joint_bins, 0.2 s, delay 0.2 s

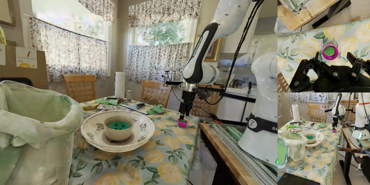R joints -5 3 -33 -167 22 170 -27, 241 -223 59, 1 2 -100, 54 84 2, 88. Camera 436 462 326, 14 -97 -20, -98 -16 8

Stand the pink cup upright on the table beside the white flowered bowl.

128 128 128 128 126 128 129 255
